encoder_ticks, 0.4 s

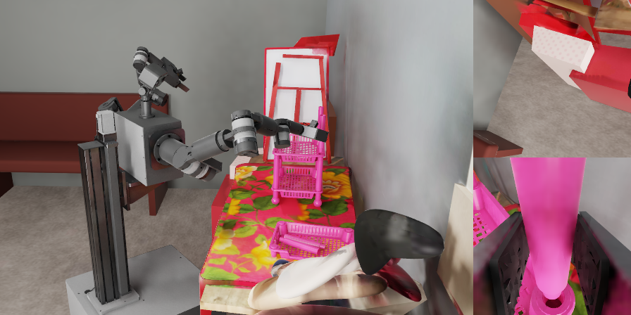R joints 56 35 105 98 3 -6 -63, 641 -452 340, 91 17 -38, 19 -98 -1, 22. L joints -24 68 -56 -101 -64 137 -24, 484 407 438, 78 3 -63, -30 -86 -42, 86. Torso joints 410. Base. Head -47 33. Camera -759 -1814 947, 54 77 -34, 81 -58 0
2682,2446,3246,3161,2083,1979,1337,22,1772,2826,1414,898,1318,3604,1773,86,410,0,0,2048,1514,2426

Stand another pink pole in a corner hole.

2681,2433,3247,3170,2072,1970,1333,18,1772,2826,1414,898,1318,3604,1773,86,410,0,0,2048,1514,2426
